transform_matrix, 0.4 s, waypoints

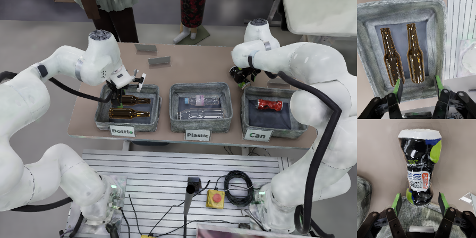R 539 -283 44, -16 -9 -98, 51 -86 0, 76. L 347 306 153, -11 0 -99, -99 1 11, 66. Camera -178 29 1046, 44 2 -90, 4 -100 0
right matrix: 0.845 0.511 -0.158 0.539 0.502 -0.860 -0.093 -0.283 -0.184 -0.001 -0.983 0.044; gripper: 0.076
left matrix: -0.009 -0.994 -0.105 0.347 -1.000 0.008 0.004 0.306 -0.003 0.105 -0.994 0.153; gripper: 0.066

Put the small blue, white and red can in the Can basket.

right matrix: 0.844 0.513 -0.157 0.536 0.506 -0.858 -0.089 -0.283 -0.181 -0.004 -0.984 0.025; gripper: 0.058
left matrix: -0.009 -0.994 -0.106 0.347 -1.000 0.008 0.004 0.306 -0.003 0.106 -0.994 0.153
